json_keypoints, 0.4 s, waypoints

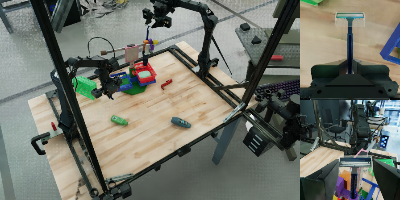R 202 -156 371, -37 91 -18, 92 38 3, 41. L 111 179 60, -12 -3 -99, 20 -98 0, 8. Camera -791 462 1036, 57 -36 -74, -53 -85 0
{"right": {"points": [246.8, -265.4, 392.2, 173.9, -167.9, 369.8, 230.2, -144.4, 371.9]}, "left": {"points": [125.8, 182.6, 179.5, 114.3, 165.4, 60.5, 108.5, 193.2, 60.4]}}

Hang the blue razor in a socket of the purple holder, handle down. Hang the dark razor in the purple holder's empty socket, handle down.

{"right": {"points": [248.7, -263.5, 371.5, 194.6, -158.1, 349.7, 213.0, -150.4, 350.4]}, "left": {"points": [126.1, 183.1, 178.9, 113.6, 170.1, 59.8, 109.5, 189.7, 59.8]}}
